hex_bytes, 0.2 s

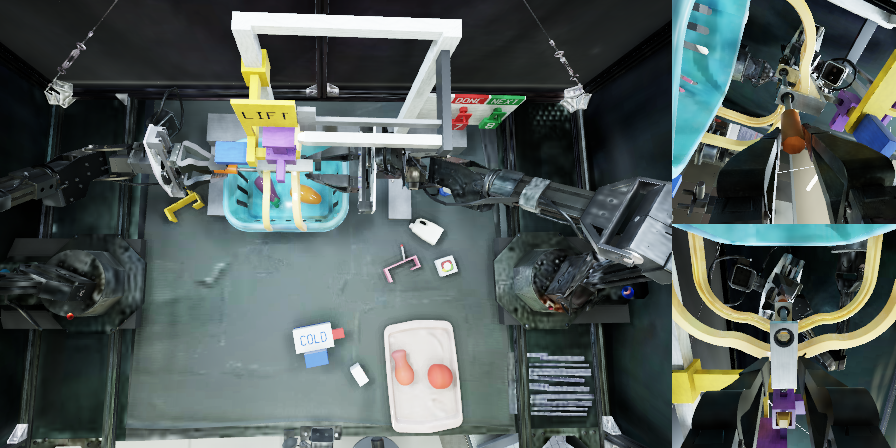R -10 664 188, -100 0 1, -1 1 -100, 20. L -183 690 193, 100 1 -2, 1 -92 39, 16. Camera 899, 3 99 14, 100 -3 0

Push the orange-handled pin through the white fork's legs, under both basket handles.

800800800800800800D6D7FB7FE80E800800800FFF
